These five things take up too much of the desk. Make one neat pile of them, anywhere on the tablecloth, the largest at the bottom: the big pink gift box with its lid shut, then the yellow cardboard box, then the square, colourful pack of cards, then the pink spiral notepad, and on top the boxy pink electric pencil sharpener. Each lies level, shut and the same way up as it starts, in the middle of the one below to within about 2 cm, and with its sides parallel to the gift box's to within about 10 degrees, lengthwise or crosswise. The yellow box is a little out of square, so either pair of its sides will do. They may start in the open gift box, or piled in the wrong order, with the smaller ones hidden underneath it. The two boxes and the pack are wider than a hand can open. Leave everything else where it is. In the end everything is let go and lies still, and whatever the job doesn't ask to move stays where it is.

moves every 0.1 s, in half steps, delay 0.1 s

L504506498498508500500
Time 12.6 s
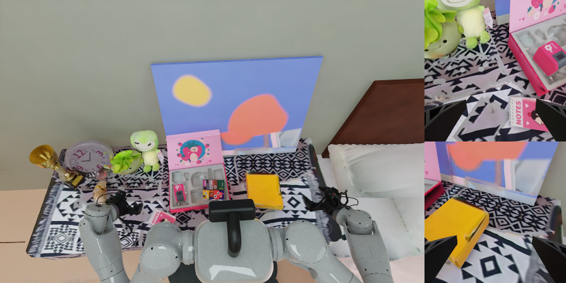C558 R607773353466557575591499542089e610705235 L401774344519582554595498469090e421745242

L508512496496514502500
L514526495492528504500
L521534491490540505500e444446495
L525544489488550507500e428430500
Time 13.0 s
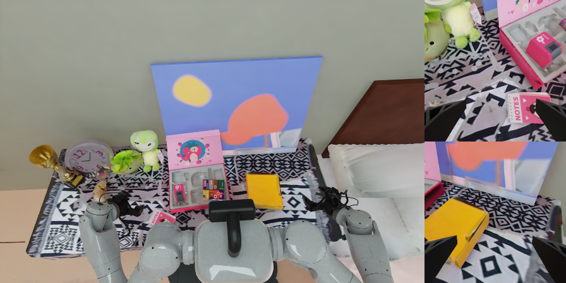C558 R607773353466557575591499542089e610705235 L404777344525584548589499455090e417742243

L527556482483558511500
L529558482483562513500
L529556486487562515500e432436540
L527554488489562515500e433428544
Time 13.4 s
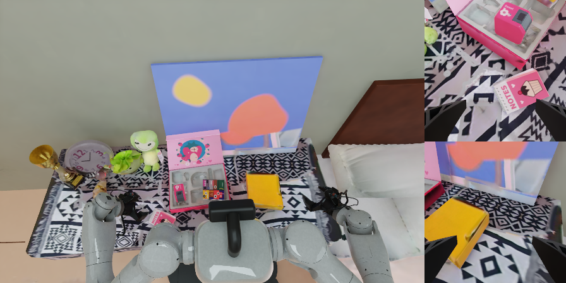C558 R607773353466557575591499542089e610705235 L410789342534590526559501419090e403729248

L529556480487564517500
L529556482491562518500
L529554486495562518500
L527552490497562518500e456438574
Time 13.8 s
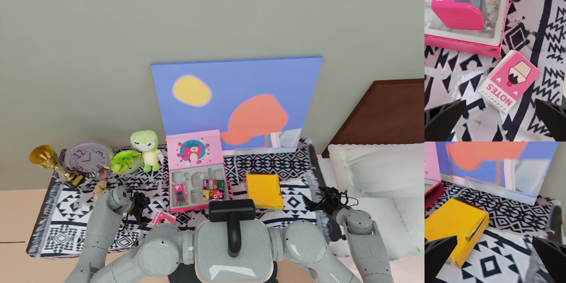C558 R607773353466557575591499542089e610705235 L416799339531595508523501403090e393719257

L527550490497562518500e457430586
L525552481497562518500
L525548487501560518500
L521536491503550514500
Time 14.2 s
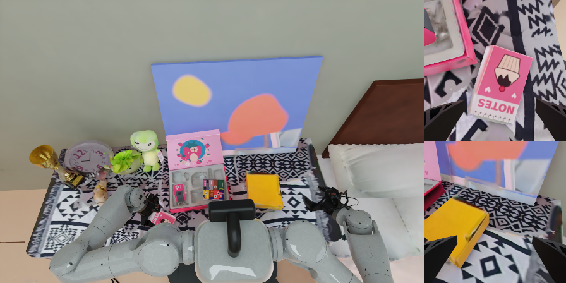C558 R607773353466557575591499542089e610705235 L422810337521598497481502402090e386706274

L503528486501544516500e514398641
L505520482497524510500e514458577
L503510482494510504500
L502502494
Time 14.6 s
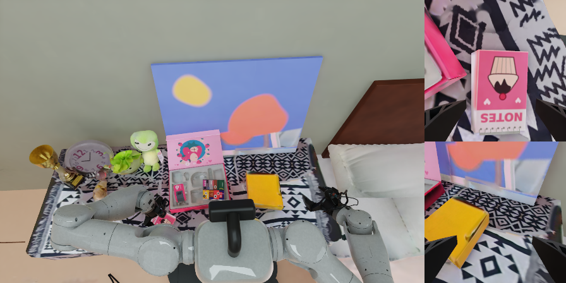C558 R607773353466557575591499542089e610705235 L424814336513599495458501409090e386689295

hold
hold
hold
hold
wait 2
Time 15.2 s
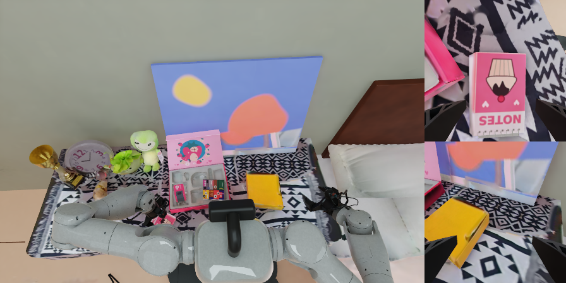C558 R607773353466557575591499542089e610705235 L424814335513599494458500409090e387689296

hold
hold
hold
hold
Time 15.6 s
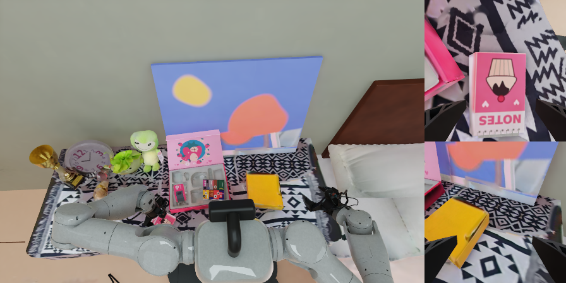C558 R607773353466557575591499542089e610705235 L424814335513599494458500409090e387689296

hold
hold
hold
L500504500
L500506500
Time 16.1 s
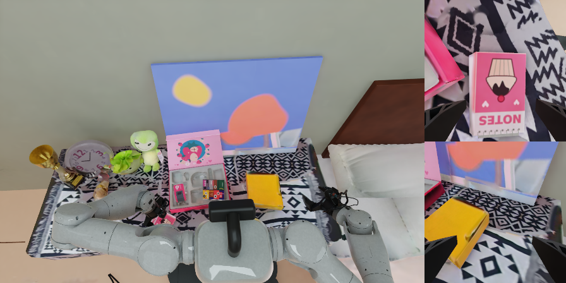C558 R607773353466557575591499542089e610705235 L424815335513599494458500409090e387689297

L498514500
L498520500
L500526498
L500528496
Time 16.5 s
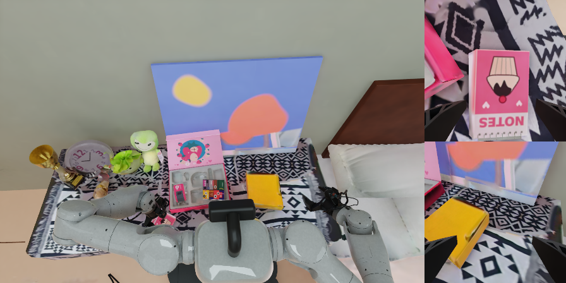C558 R607773353466557575591499542089e610705235 L424817336513599494458500409090e387689300

L500526498
L502524498
L504520502
L504516504
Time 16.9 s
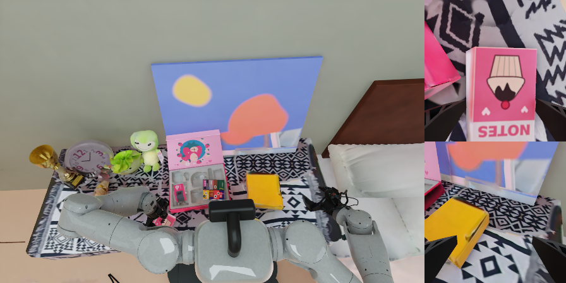C558 R607773353466557575591499542089e610705235 L424822337513599494458500409090e389690305

L502512506
L502512504
L502510502
L502508500e511494525
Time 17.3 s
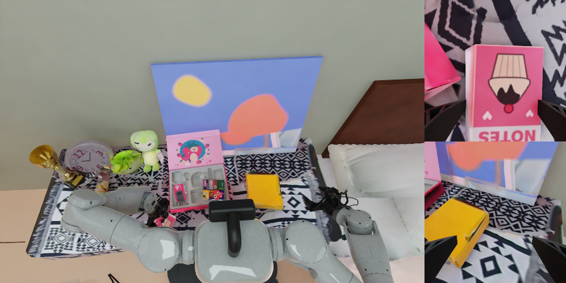C558 R607773353466557575591499542089e610705235 L425825338512599494458500409090e390691309

L502506500e509492521
hold
L500500502500500500482
L500500500500500500482
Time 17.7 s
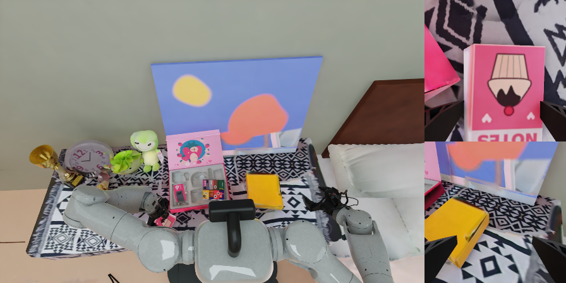C558 R607773353466557575591499542089e610705235 L425826338512599494458500409088e392691312

L500500500500500500488
L500500500500500500488
L500500500500500500488
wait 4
L500492500
L500486500
L502464498
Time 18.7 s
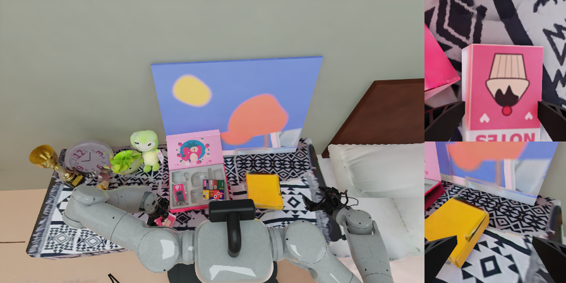C558 R607773353466557575591499542089e610705235 L425825338512599494458499409085e391690310

L502446496
L512420507504506498490
L519404515504510498490
L542396531504518498490
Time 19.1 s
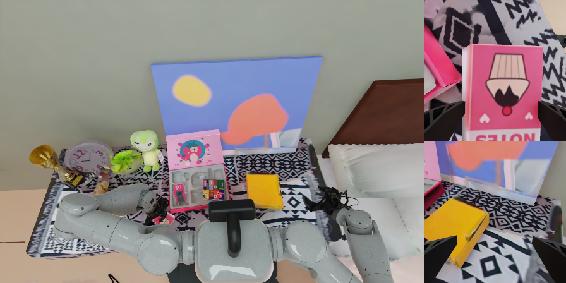C558 R607773353466557575591499542089e610705235 L425813335512599492455498411085e389685303

L556396541506524498490
L575416546504536498490
L587438551502542500490
L601470548500550502490
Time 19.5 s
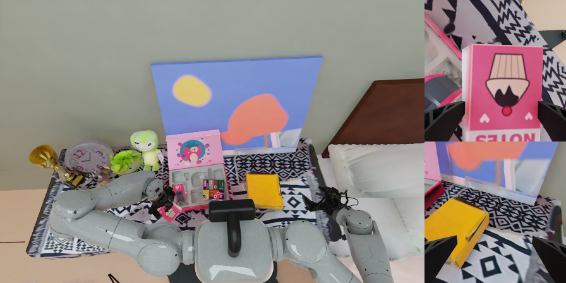C558 R607773353466557575591499542089e610705235 L438795344511599492439501421085e392677305

L611490547498556500490e575486623
L615502551498558500490e587500621
L617508551498556502490
L617516551500556502490
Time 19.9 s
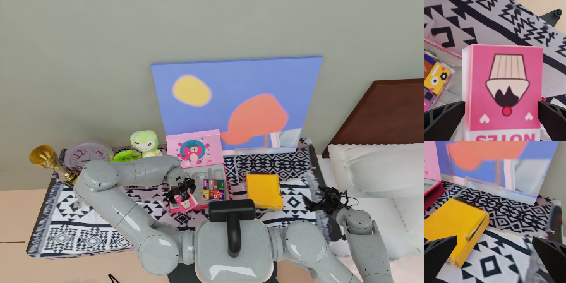C558 R607773353466557575591499542089e610705235 L460792355507599488414501450085e407673327

L615524553500556500490
L609534550500552500490
L603542548500548502490
L580542533498538502490
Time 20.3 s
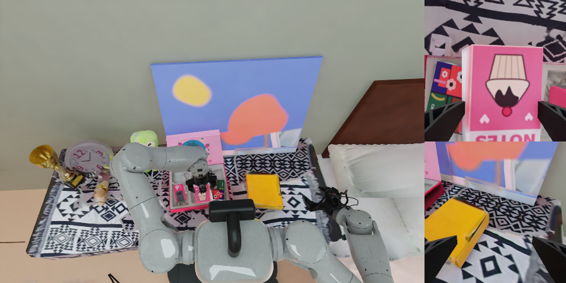C558 R607773353466557575591499542089e610705235 L482796366502599487401500486085e429677344

L561540524498528500490
L533532514500514500490
L518526505500506500490e546498509
L504518500e538486504
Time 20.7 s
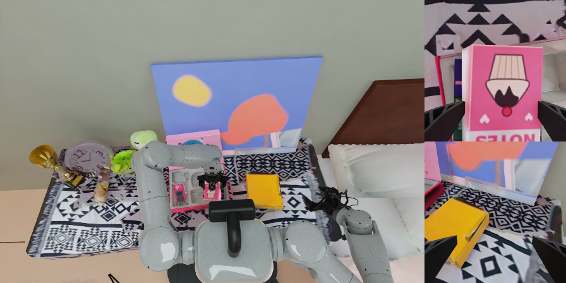C558 R607773353466557575591499542089e610705235 L493803370500599486400500503085e442684350

L496510504
L498504504502500500514
L500500502500500500506
L498500500500500500505
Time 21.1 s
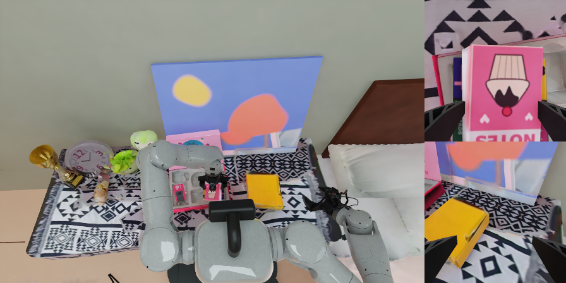C558 R607773353466557575591499542089e610705235 L493805371500599486400500503087e446682351

hold
hold
hold
L500494500
L500486500
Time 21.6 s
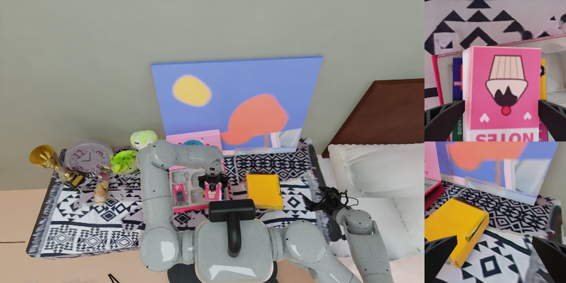C558 R607773353466557575591499542089e610705235 L493805371500599486400500503089e446681350

L500476500e514468495
L502468500e516460493
L498462504
L500462502
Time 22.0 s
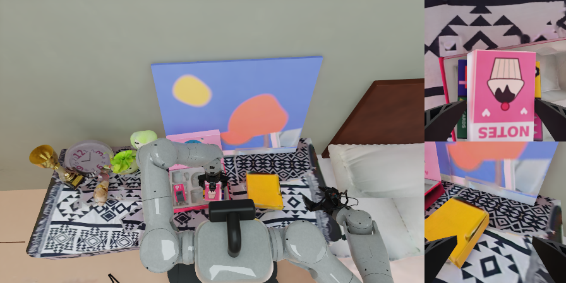C558 R607773353466557575591499542089e610705235 L493800370500599486400500503089e447677350

L500476502
L502490502
hold
hold
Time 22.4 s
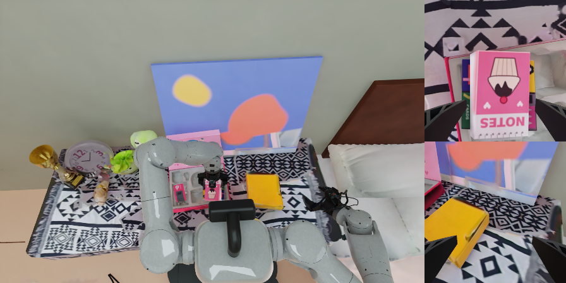C558 R607773353466557575591499542089e610705235 L493797371500599486400500503089e447674349

R486504503498496500460 L498498498498494500460
R472506504496490498460 L494498498496488500460
R443514511494480496460 L488500501494474500460
R421520513490474495460 L482500505492462500460
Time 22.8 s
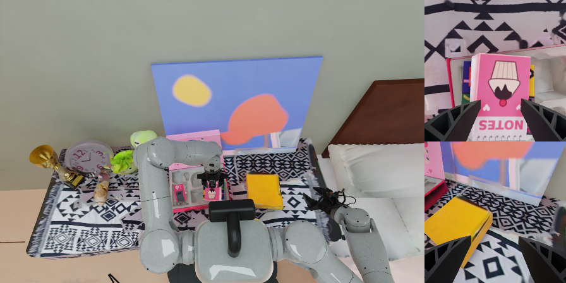C558 R603774354463558572588498547051e612705237 L492796370501599484400500497050e446674348

R395526518488466493460 L476500505490452499460
R379528521486460491472 L472500502488444497472
R370530523487456489490 L470502502488442495491
R368528524489456487500 L470502502488440493500
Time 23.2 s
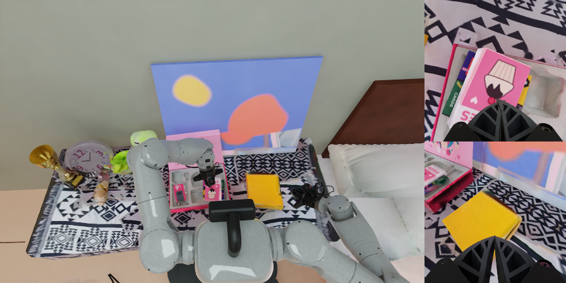C558 R582779358451567556575499566000e621704250 L488796370509597478408500462000e439675347

R368528524489456487500 L470502502488440493500
R368528522491454487500 L470502500488442491500
R370528523491454485500 L472500498491442489500
R375530521491456485500 L470500500491440489500
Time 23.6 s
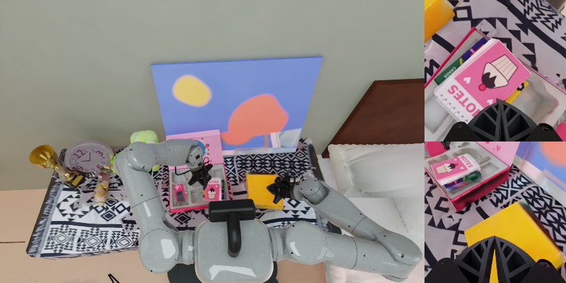C558 R556785363444575535551499586000e629703281 L483796371525594478432501427000e428677344

R375532521493456484500 L470500500493440490500
R375534521495456482500 L470500502495442488500
R381532519495456484500 L472498498495446488500
R385528521497458484500 L472498500497446488500
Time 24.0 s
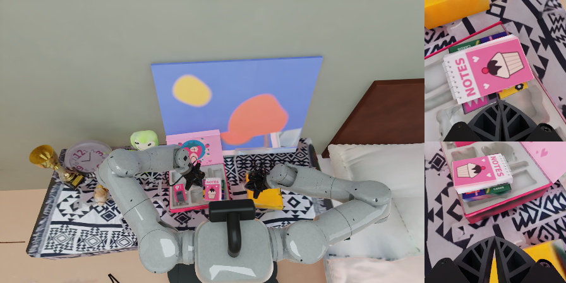C558 R531791367445583514524500597000e622697319 L477796371540591487468501405000e415679337

R403524518499466486500 L478498499499454490500
R417518515499472490500 L480500499498462492500
R457512508498486494500 L490500499498480494500
R484504503 L496500498
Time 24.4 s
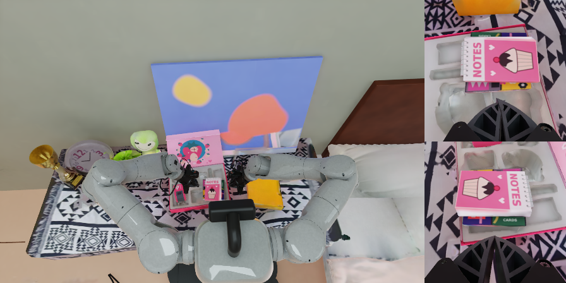C558 R514796370451587501502500600000e605696340 L473796371548588499497501400000e406680330

Le506494504
Le506494504
hold
hold
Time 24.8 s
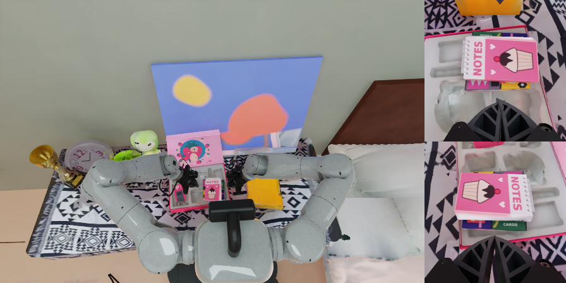C558 R513796370452587500501500600000e603697342 L473796371549587500499500400000e406680329

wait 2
R498508500 L502508500
R496516500 L504516500
R490530499 L508532500
R488540499 L512542503
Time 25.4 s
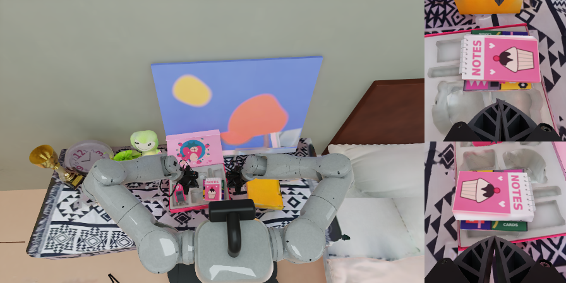C558 R512798371452588501501500600000e602698342 L474798371549587500499500400000e407681331

R484544497 L514546499
R484544499 L516546499e532518532
R482532499 L518534499e534508530
R482520499 L516524497
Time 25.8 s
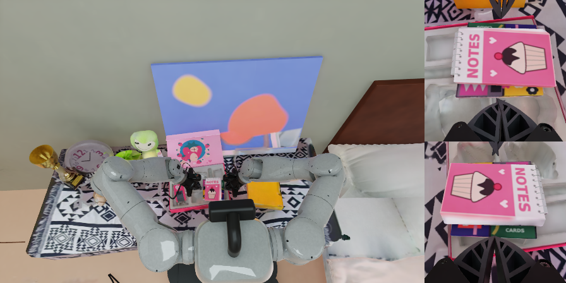C558 R509807371452588501501500600000e598702345 L477806371549587500499500400000e411685335

R482508499 L516510501
R484502499 L514504501
R484486499 L514488501e520482509
R484474499 L516476501e518472507
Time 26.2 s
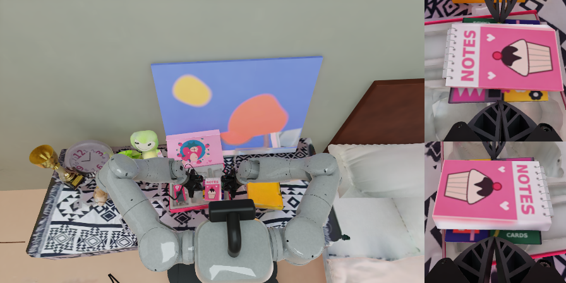C558 R508809371453588501502500600000e596704346 L478809371548588500500500400000e414685338

R484454499 L516456501
R486442499 L516444501
R484438499 L516440503
R484442499 L516442503
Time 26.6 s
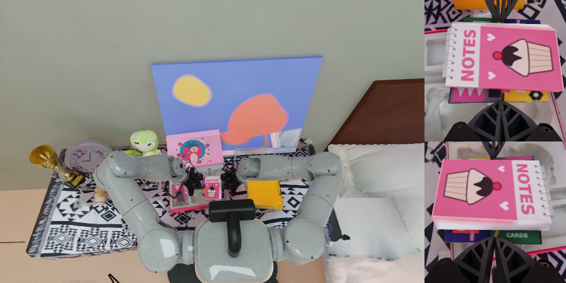C558 R508802371454589501502501600000e597701346 L478802371547588499499500400000e414680337

R484460499 L516462501
R484478499 L516480501
R486488495 L516490497
R486488495 L516492499
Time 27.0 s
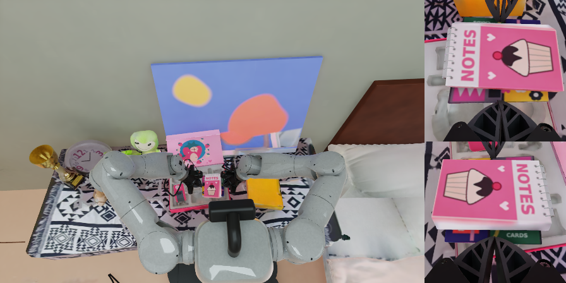C558 R507797371454589501502500600000e599698345 L478797371547588500500500400000e414676335

R486488497 L516492499
R486488497 L516492499
R486490497 L516492499
R486490497 L516492499
R486488497 L516492499
R486488497 L516492499
R486490497 L516492499
R486490497 L516492499
R486488497 L516492499
R498490498 L530492500
R510492499 L542494500500504496500
R538494498500500504500 L570496500500506496500
R558496499 L590498501
R582498499 L614500503500504496500
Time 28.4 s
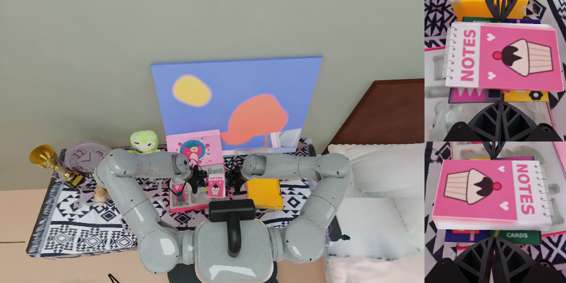C558 R516798371454589501503500600000e605697340 L487798372546589499499500400000e419678339

R596500500500502504500 L628502501500504496500
R604502500 L636502502500506494500
R606502500 L636502500500506494500
R606500502502502504500 L638502500500506494500
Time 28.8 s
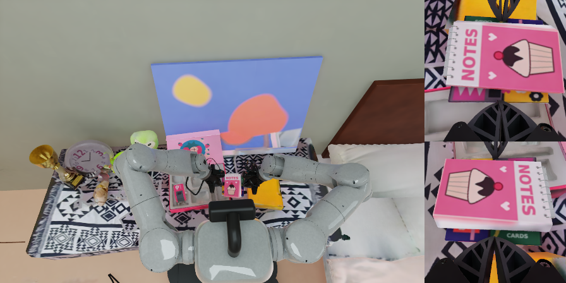C558 R536800372453588501504501600000e615696330 L507799373546589499498500400000e431681346

R608502502 L638502500500506496500
R606504502 L636504498500506496500e605522524
R606504504500502504500 L636504498500506494500e609520516
R590508503 L620508499500506494500
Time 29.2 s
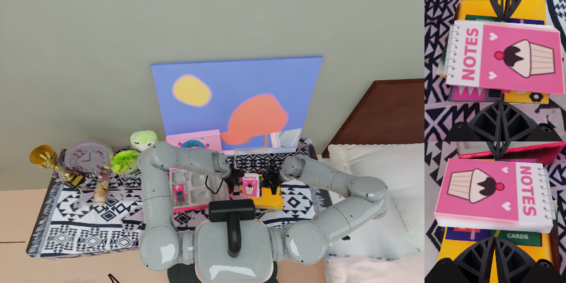C558 R559801372453588502505500600000e623696318 L530801374546589498496500400000e448687351

R576512504500504502500 L606510496500504496500
R548516501 L578514495
R528520498 L559516491498502494500e562510496
R506516496 L537514492e550496495
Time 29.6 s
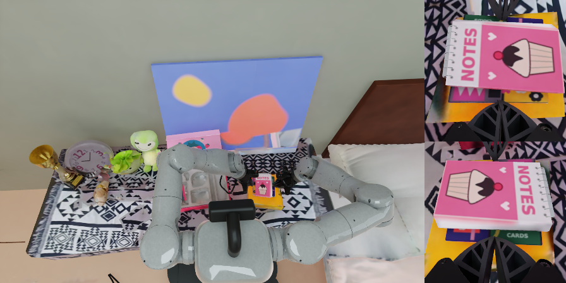C558 R575805373453588503508500600000e625697313 L545805375547588498495500400000e462692353

R492512500 L522510495
R490506499 L512502499
R494504498 L508500496
R502494498 L500492498e514480497
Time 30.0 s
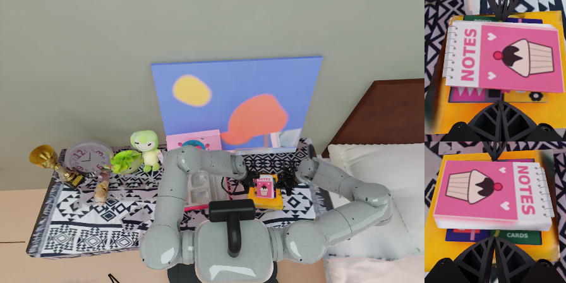C558 R576808373453588503507500600000e625698314 L547808375547588497494500400000e467691352

R510488499 L492486498e512470495
R518474499 L484472501
R522464499 L478464505
R516454501 L482454507
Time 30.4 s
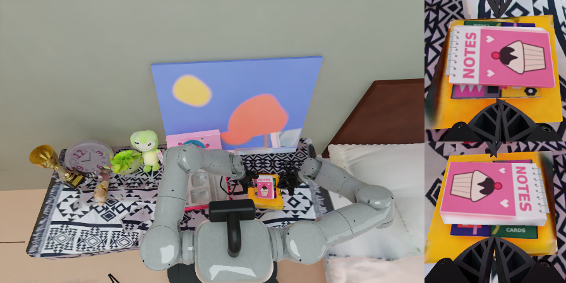C558 R579805372452588502506501600000e626698311 L545805374548587496494499400000e467686351

R512452503 L488450507
R506470502 L494468506e500468494
R500488502 L498488506e506484494
hold
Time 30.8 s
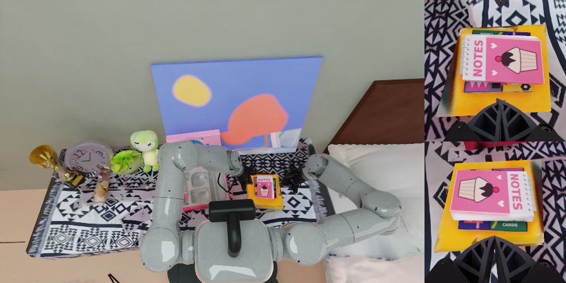C558 R581798372452588503507500600000e628697307 L543798375549587497494500400000e465680350

hold
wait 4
R512496499 L486498499500492502540
R522490497 L472496498500484502540
R544480499 L442494495500468502540
